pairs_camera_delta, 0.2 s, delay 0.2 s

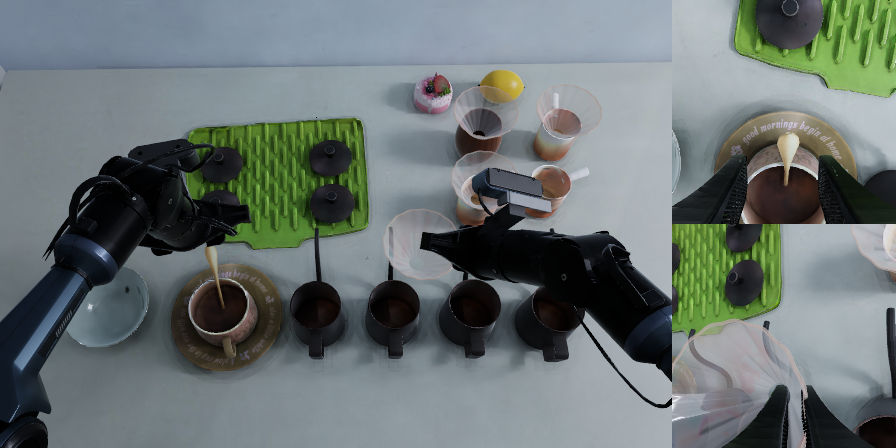R 150 28 749, -36 -5 93, 91 17 37, 7. L -187 17 783, 0 23 97, 98 -18 4, 40. Camera 862, -4 -44 -90

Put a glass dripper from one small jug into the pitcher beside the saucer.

R: position x=-61 y=+21 z=-11 rotation rx=+1.6 ry=-0.2 rz=+0.7 grip=-7 | L: grip=-1
